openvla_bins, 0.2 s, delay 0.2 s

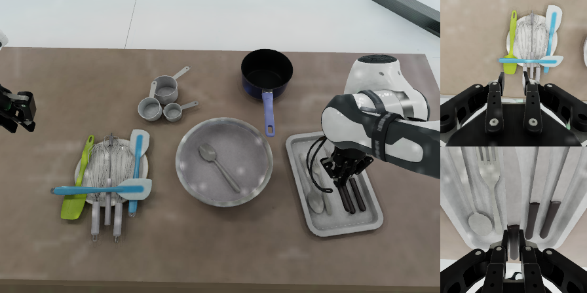R 326 95 765, 6 77 64, 99 -12 6, 16. L -393 -41 555, 0 45 89, 100 -4 2, 33. Camera 790, 0 -45 -89

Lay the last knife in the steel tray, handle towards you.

128 130 132 128 128 128 1 128 128 128 128 128 128 97
